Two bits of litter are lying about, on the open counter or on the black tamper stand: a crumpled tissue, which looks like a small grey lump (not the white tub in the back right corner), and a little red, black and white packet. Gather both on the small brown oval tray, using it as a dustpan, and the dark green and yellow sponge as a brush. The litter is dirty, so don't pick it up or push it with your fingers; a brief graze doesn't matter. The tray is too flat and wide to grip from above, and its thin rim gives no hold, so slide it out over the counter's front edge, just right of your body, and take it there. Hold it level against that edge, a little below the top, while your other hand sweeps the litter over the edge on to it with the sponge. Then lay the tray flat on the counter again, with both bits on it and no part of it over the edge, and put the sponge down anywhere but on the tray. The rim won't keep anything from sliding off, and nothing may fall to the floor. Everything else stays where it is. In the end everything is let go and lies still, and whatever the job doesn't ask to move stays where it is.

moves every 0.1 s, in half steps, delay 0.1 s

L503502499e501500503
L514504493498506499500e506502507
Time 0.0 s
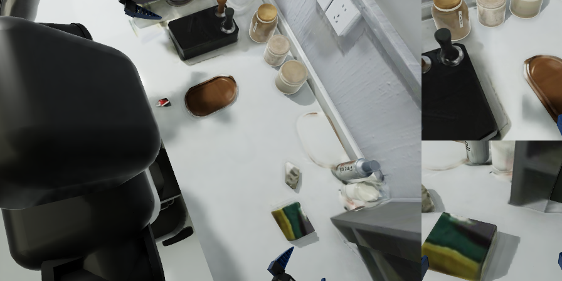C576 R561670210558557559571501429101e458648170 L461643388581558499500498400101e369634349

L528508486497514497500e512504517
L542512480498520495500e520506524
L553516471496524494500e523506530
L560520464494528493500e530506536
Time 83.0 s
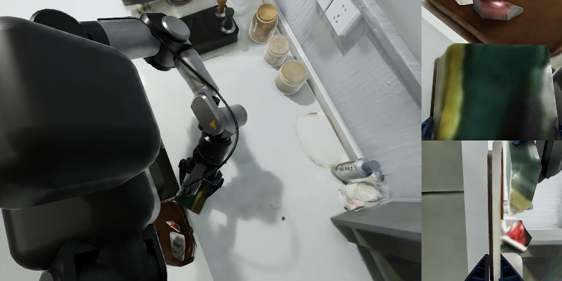C576 R456705223585503553502400501006e421645189 L484698257469571436410500544084e468640352

R504494502 L504502524
R514502508500498500495 L504504526
R520502509 L505504527
R524504509 L505502527
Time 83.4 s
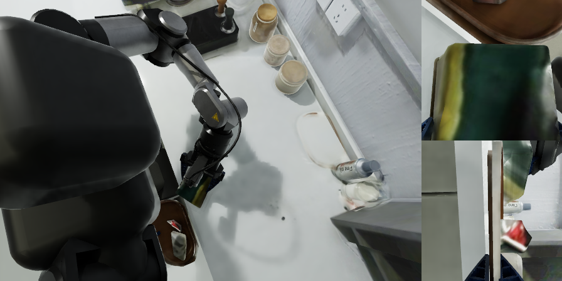C576 R458704224584502553502400500006e421643186 L485699262469571436410500544084e466640355

R524502509 L505502527
R523504508500502500495 L504504526
R523504506 L504504526e500486515
R525504507 L505502527e500484515
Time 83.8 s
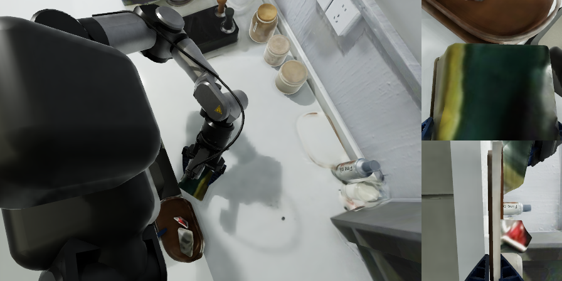C576 R463704226585501553502400500006e422643184 L486699267469570436410500544084e465639358

R525502507499500497495 L506504529
R524504509 L505504527
R526504510 L505504527
R525502507 L504502526
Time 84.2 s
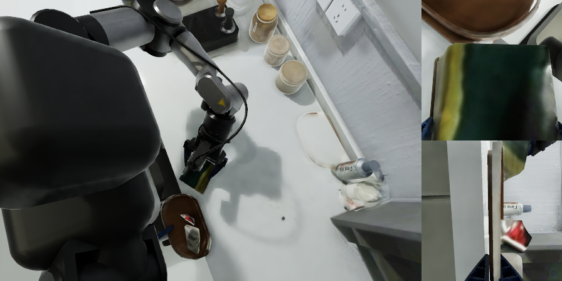C576 R468704229585500553501400500006e423643183 L487700273469571436410500544084e464637361

R525504507 L504502526
R527504508 L505502527
R527502508 L505504528e500484513
R525502507 L505504527e500482513
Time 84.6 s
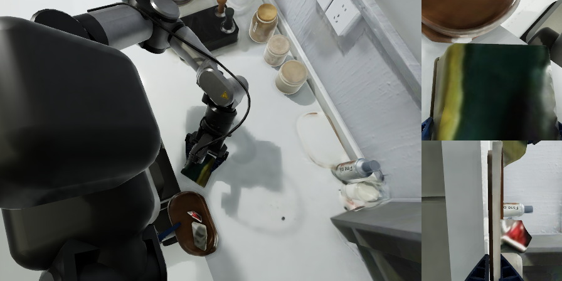C576 R474705231585500553501400500006e424643182 L488700278469570436410500544084e462636363

R521504507 L507504527
R521506507 L505502527
R517508506 L504504526
R514508502 L504506524
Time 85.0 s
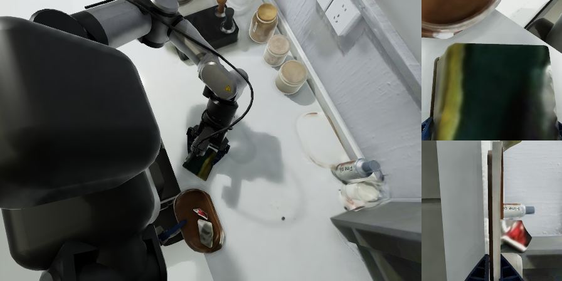C576 R478705233585500553501400500006e425643181 L489701283469571436410500544084e462633365

R506506501500500500540 L501512516
R503504499500500500540 L501516512e504494500
R493504492509504513535 L498518504e507494499
R486504487518508524515 L501518503
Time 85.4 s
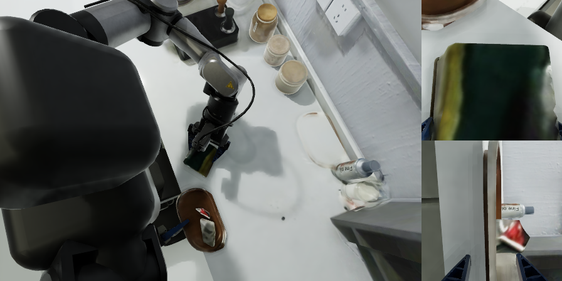C576 R480705233585500553501400498041e426644181 L489703286469570436410500544084e461633366

R480504486521508527500 L500510500500502500518
R481504485522508530500 L499504497500502500518
R481504485522508530500 L498502499500500500514
R480504486520508529500
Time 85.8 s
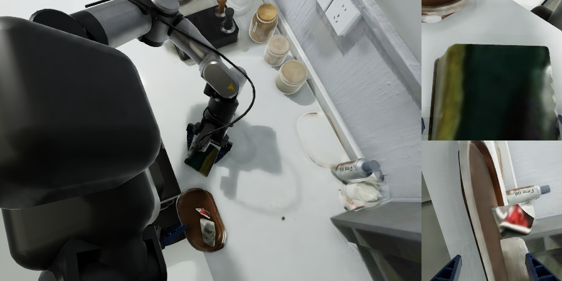C576 R478705230588507548519404480050e424639178 L490705287469571436410500544100e462633366

R480504486520508529500 L501490503
R480502486522508528500 L502480505
R480502486522508528500 L505474509
R482504487522510528500 L505474509
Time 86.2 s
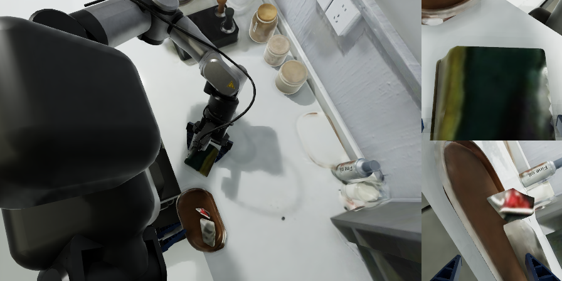C576 R476705228588517544535414463050e422634175 L490703287469571436410500544100e462631367

R484504491523510526500 L505474509e507474510
R487502494523512526500 L503474508e507474510
R489502495521512525500 L505476509
R488502497524512524500 L503476508
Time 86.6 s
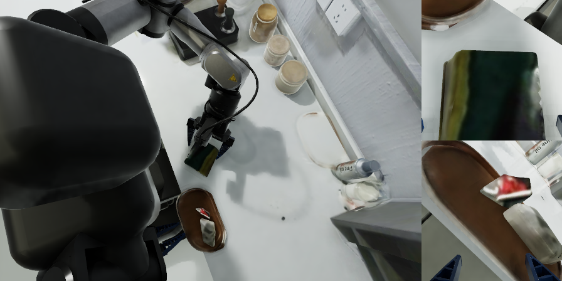C576 R474705226588525540545430445050e422629172 L491697289469571436410500544100e463627369

R488504497524512524500 L505474509
R488504497524512524500 L505474509
R490502498525514522500 L505474509
R490502498523514522500 L505474509
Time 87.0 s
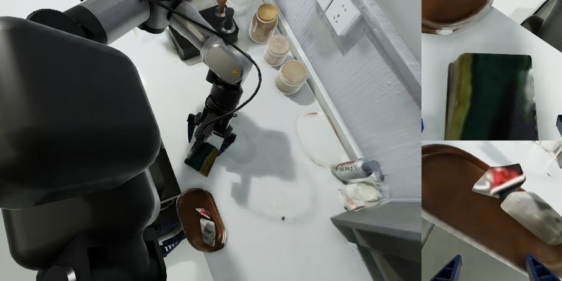C576 R473705226587531537548450428050e423626169 L492692291469571436410500544100e463624370

R492502498524514524500 L505474509e506472507
R492502498524514524500 L505474509e507470508
R491502500525512522500 L504476511
R489504499525512522500 L504476511
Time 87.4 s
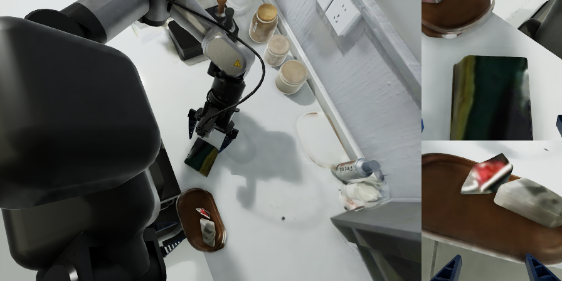C576 R473705226586538534546472416050e424623167 L493687293469571436410500544100e463620372

R492502498524514524500 L502486505
R492502498524514524500 L502496501
R497502501519510517500
R502502505512506512500 Le506484501
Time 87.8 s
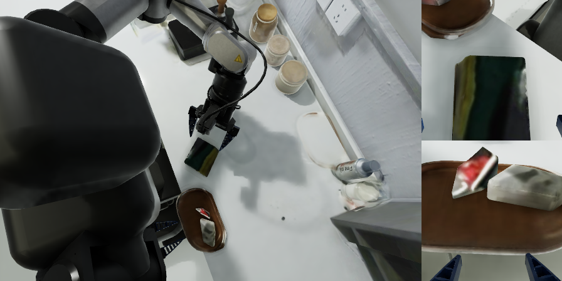C576 R473705226583545533539495408050e426621165 L493685294469571436410500544100e463618372

R510502507506502507500 Le506482501
R513502506
R519502506
R522504510
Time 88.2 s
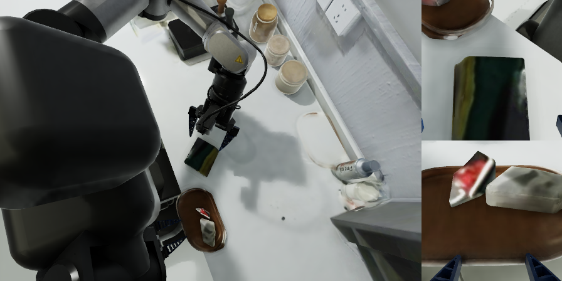C576 R476705227582547533538500407050e427620164 L493685294469571436410500544100e464616372

R525504512
R525502512
R525502512
R518502508 Le504488500
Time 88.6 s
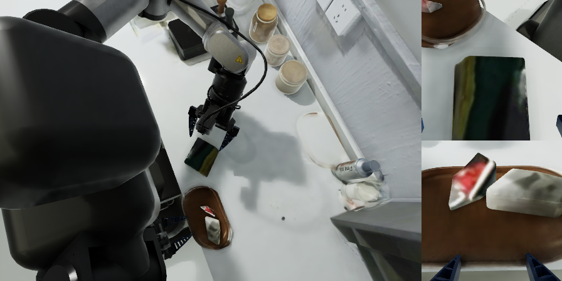C576 R481705229582547534538500407050e428622163 L493685294469571436410500544100e464616372

R519502506 Le504486500
R523502508
R525502512
R518502508
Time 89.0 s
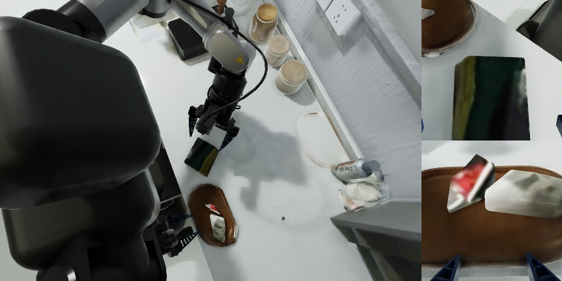C576 R486705231582547534538500407050e429623164 L493685294469571436410500544100e464614372

R516502507
R516502507
R504498502
R486496496
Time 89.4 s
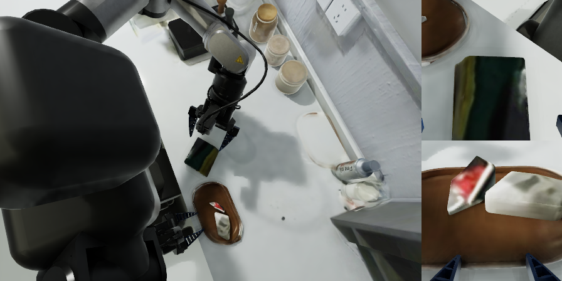C576 R490705233582546534538500407050e429624164 L493685294469571436410500544100e464614372

R481490494499500502539
R481488494498500504539
R483486494499500502524 Le504490500
R485488495499498502506 Le505488498
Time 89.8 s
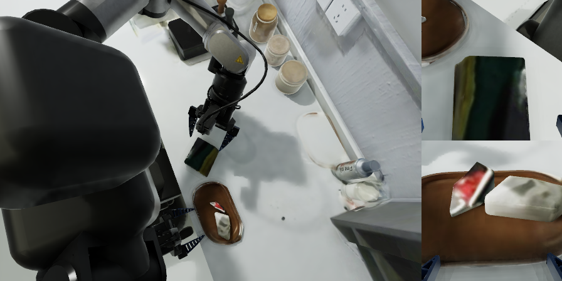C576 R488702232582546533537500407085e429621163 L493685294469571436410500544100e465614372

R485490495
R486490496
R486492496
R488492497
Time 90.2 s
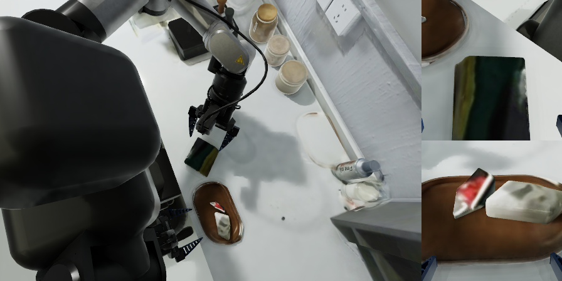C576 R486699231582546534538500407088e429619162 L493685294469571436410500544100e465613372

R488494497
R490496498
R490496498
R490496498
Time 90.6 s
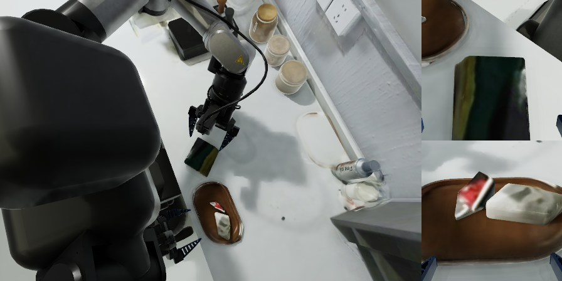C576 R485697231582546534538500407088e429617161 L493685294469571436410500544100e465613372

R490496498
R492498498
R490498498499500502513
R490498498499500502513
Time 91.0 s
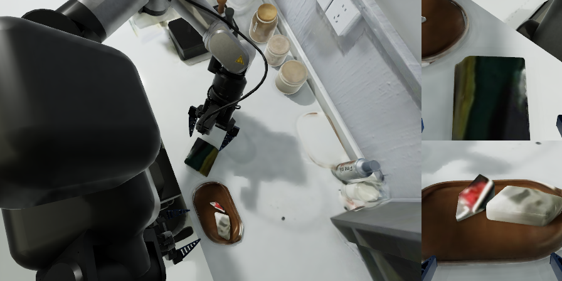C576 R485696230582546533538500407091e429616161 L493685294469571436410500544100e465613372

R490498498499500502507
R490496498
R490496498
R490498498
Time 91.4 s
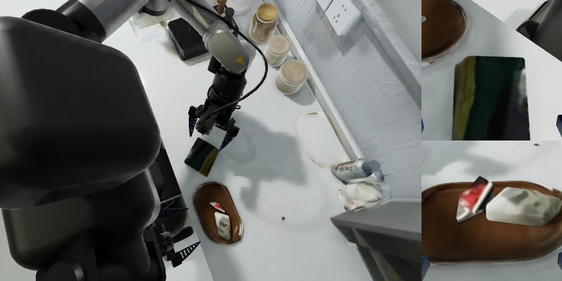C576 R484695230582546533537500407100e428615161 L493685294469571436410500544100e465613372

R490498498
R490496498
R492498498
R494502499
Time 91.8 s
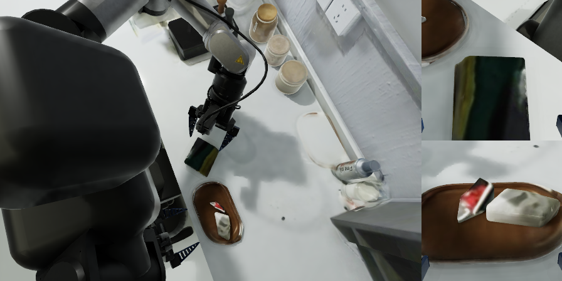C576 R484694230582546533537500407100e429614161 L493685294469571436410500544100e465613372

R494502499
R494502499
R494502499
R494504499
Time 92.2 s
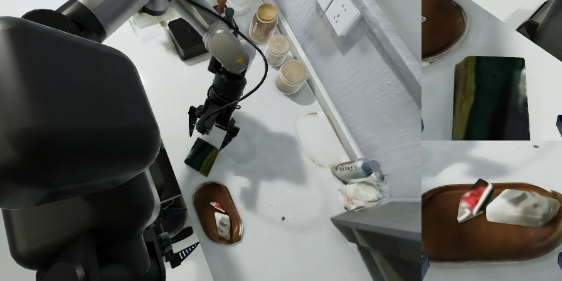C576 R484694230582546533537500407100e428614161 L493685294469571436410500544100e465613372

R494504499
R496502500
R496502500
R496502500
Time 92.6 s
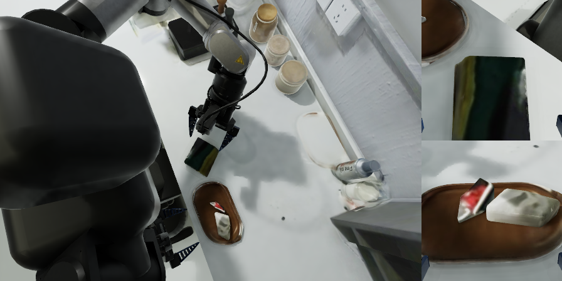C576 R483694230582547533537500407100e428614161 L493685294469571436410500544100e465613372

R496504500
R496504500
R496502500
R496502500
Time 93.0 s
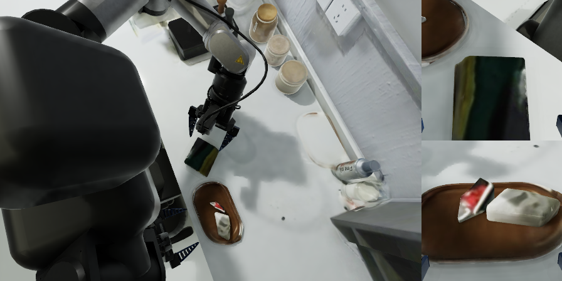C576 R483694230582547533537500407100e428614161 L493685294469571436410500544100e465613372

R496502500
R496502498
R496502498
hold
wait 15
done
